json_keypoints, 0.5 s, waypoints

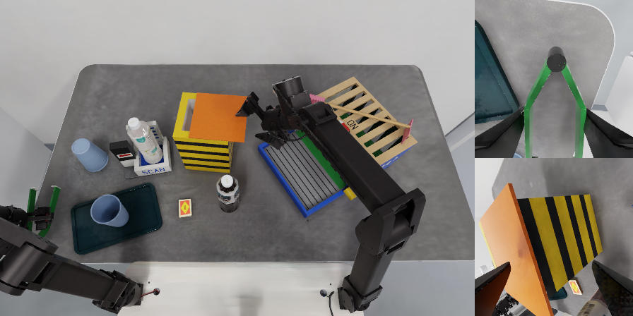R 427 -15 215, 30 65 -70, -32 -62 -71, 89. L 184 588 68, 15 2 -99, -13 99 0, 61. Camera 2 8 893, 43 1 -90, 2 -100 0
{"right": {"points": [391.1, -93.1, 299.2, 444.6, 18.6, 254.3, 409.5, -49.1, 176.4]}, "left": {"points": [166.0, 586.2, 186.6, 178.5, 628.3, 67.8, 188.7, 548.4, 67.9]}}

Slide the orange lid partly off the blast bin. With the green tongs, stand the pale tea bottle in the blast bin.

{"right": {"points": [391.5, -90.9, 306.2, 444.2, 22.9, 266.1, 412.8, -42.4, 185.6]}, "left": {"points": [166.8, 585.5, 187.2, 179.3, 626.3, 68.4, 188.5, 548.8, 68.4]}}
